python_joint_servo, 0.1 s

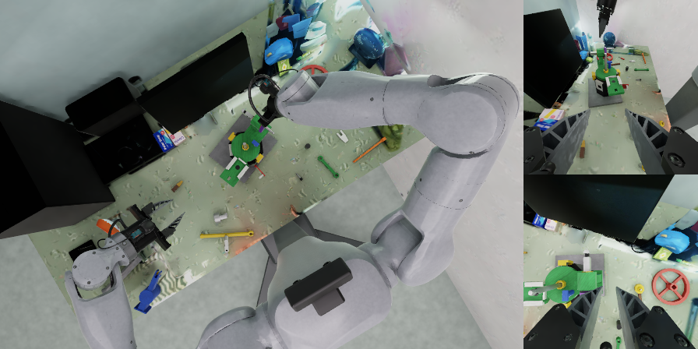R joints -133 62 114 -111 153 24 -18, 436 -134 232, 28 14 -95, 32 -95 -4, 17. L joints -59 18 67 -108 -40 10 -70, 316 235 250, 18 -79 -58, -98 -21 0, 46. Camera 247 5 1154, 4 -2 -100, -50 -87 0
right.servo_j([-2.327, 1.080, 1.983, -1.935, 2.665, 0.425, -0.311])
right.gripper.move(0.017)
left.servo_j([-1.035, 0.321, 1.162, -1.890, -0.690, 0.167, -1.222])
left.gripper.move(0.046)

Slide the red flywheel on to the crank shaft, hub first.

right.servo_j([-2.332, 1.077, 1.979, -1.930, 2.665, 0.426, -0.305])
left.gripper.move(0.047)
